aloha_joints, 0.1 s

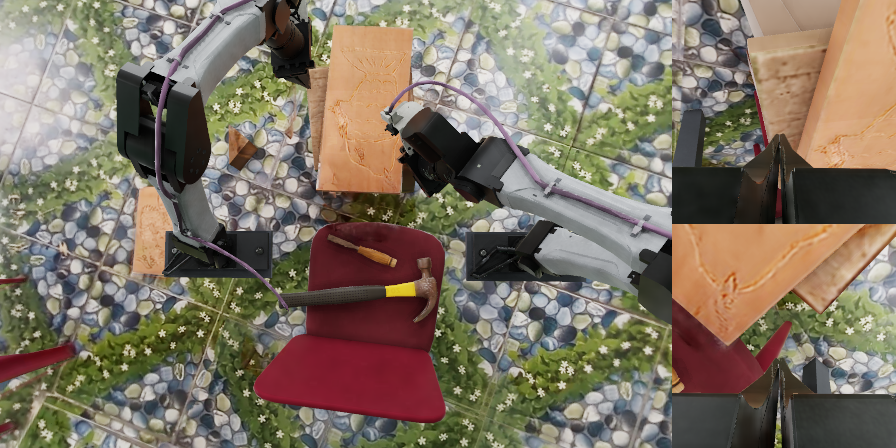R joints 53 75 40 -30 -2 12, 148 -96 408, 24 35 -90, 67 -73 -11, 0. L joints -23 117 88 -53 9 -25, 341 124 405, 7 -20 -98, 3 -98 20, 0. Camera 0 5 1219, 7 7 -100, 1 -100 -7
[-0.395, 2.042, 1.533, -0.921, 0.158, -0.437, 0.00, 0.917, 1.309, 0.703, -0.525, -0.028, 0.208, 0.00]

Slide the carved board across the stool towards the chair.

[-0.416, 2.063, 1.511, -0.874, 0.155, -0.459, 0.01, 0.933, 1.376, 0.688, -0.465, -0.022, 0.221, 0.00]
